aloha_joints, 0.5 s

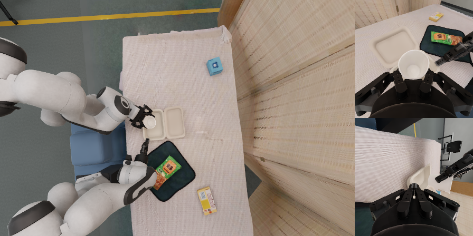R joints 13 10 11 -159 122 134 56, 325 11 58, 23 78 -59, 17 56 81, 2. L joints -25 -10 7 -165 -140 161 112, 356 127 107, 52 -42 -74, -62 -79 1, 58. Camera 508 61 1140, 1 7 -100, 100 -9 1
[-0.438, -0.171, 0.119, -2.880, -2.444, 2.802, 1.960, 0.68, 0.224, 0.167, 0.191, -2.775, 2.136, 2.346, 0.984, 0.02]

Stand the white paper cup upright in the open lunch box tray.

[-0.416, -0.003, 0.122, -2.850, -2.548, 2.668, 2.108, 0.68, 0.224, 0.167, 0.191, -2.775, 2.136, 2.346, 0.984, 0.00]
